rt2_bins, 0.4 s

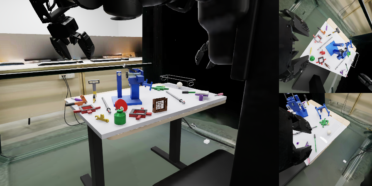R 315 -305 172, 28 25 -93, -65 -66 -37, 56. L 298 472 247, 24 -45 -86, -84 -54 4, 82. Camera -407 690 313, 79 -55 -26, -57 -82 0

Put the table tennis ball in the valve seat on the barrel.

0 145 133 115 131 145 76 83 128 128 128 128 128 128 0
